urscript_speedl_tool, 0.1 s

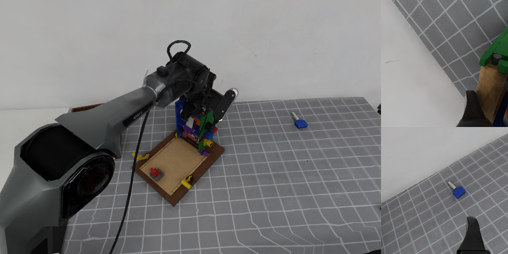R 362 282 265, 18 56 81, 88 29 -39, 40. L 17 425 458, 11 85 51, -58 47 -66, 32. Camera 597, -2 75 66, 100 3 0

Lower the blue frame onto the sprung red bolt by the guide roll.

speedl(in_tool([0.000, 0.000, 0.000, 0.00, 0.00, 0.00]), a=5) # right
rq_move(151) # right
speedl(in_tool([0.000, 0.001, 0.016, 0.00, 0.00, 0.00]), a=5) # left
rq_move(173) # left
